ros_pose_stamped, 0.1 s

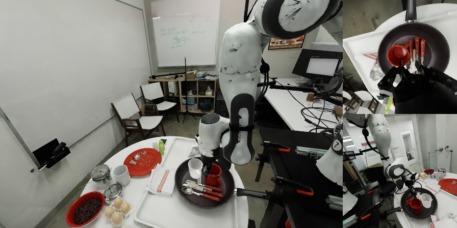R 442 -44 118, -1 -15 -99, 18 97 -15, 45. Camera 400 492 712, 33 -83 -44, -94 -33 -8
pose: {position: {x: 0.4421, y: -0.0444, z: 0.1177}, orientation: {x: 0.092, y: 0.993, z: -0.077, w: 0.002}}
gripper: {position: 0.0452}

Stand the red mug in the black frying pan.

pose: {position: {x: 0.4308, y: -0.0340, z: 0.1911}, orientation: {x: 0.086, y: 0.993, z: -0.085, w: -0.009}}
